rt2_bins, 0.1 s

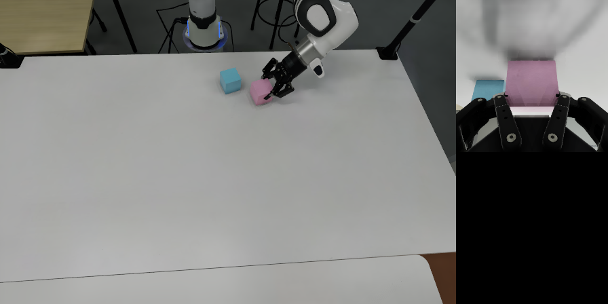R 440 248 41, 25 -65 -71, 93 38 -2, 58. Camera 1020 117 753, -42 2 -91, -3 100 3

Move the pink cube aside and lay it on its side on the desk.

0 128 128 127 128 127 129 204
